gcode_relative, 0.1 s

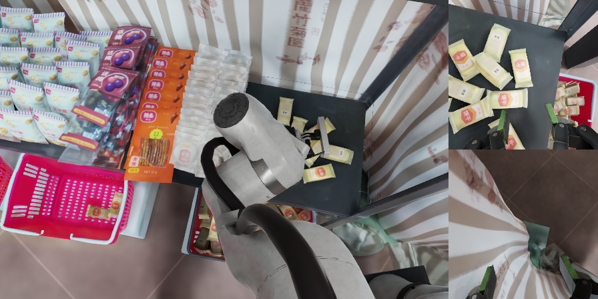R 346 -506 813, 46 1 -89, 4 -100 1, 88. L 357 -118 532, -9 -46 -88, -100 1 10, 55. Camera 154 87 1320, 33 -5 -94, -15 -99 0

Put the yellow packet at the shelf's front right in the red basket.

T2 G91 G1 X-0.1 Y-15.4 Z-10.2 A0.2 B0.3 C0.8 S54.2
